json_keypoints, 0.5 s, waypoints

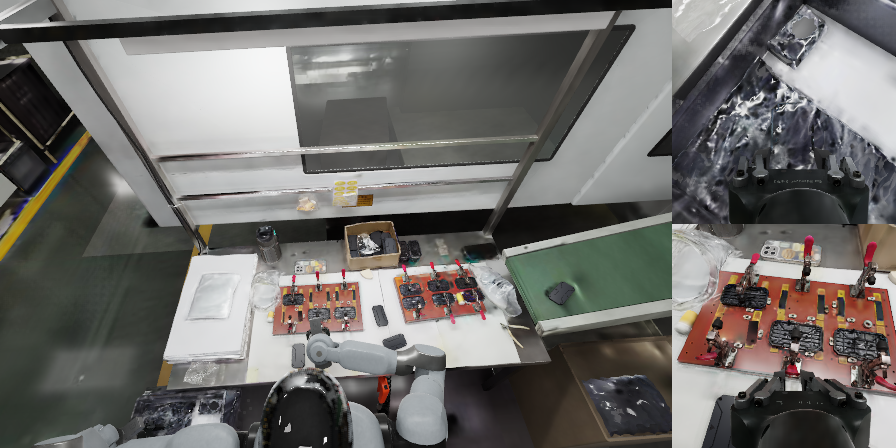R 443 31 349, 56 6 -83, 13 -99 1, 19. L 117 637 219, 16 -22 -96, -82 -57 -1, 56. Camera -60 -54 1649, 64 -2 -77, -6 -100 -3
{"right": {"points": [376.2, 22.9, 448.5, 441.0, 50.1, 349.3, 446.0, 11.1, 349.6]}, "left": {"points": [97.9, 663.4, 334.3, 86.3, 614.9, 218.8, 148.4, 658.1, 219.2]}}

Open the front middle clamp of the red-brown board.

{"right": {"points": [382.2, 22.9, 453.6, 447.5, 57.6, 355.3, 453.8, 3.8, 355.4]}, "left": {"points": [98.3, 662.4, 334.4, 81.9, 610.3, 218.9, 153.7, 660.9, 219.3]}}
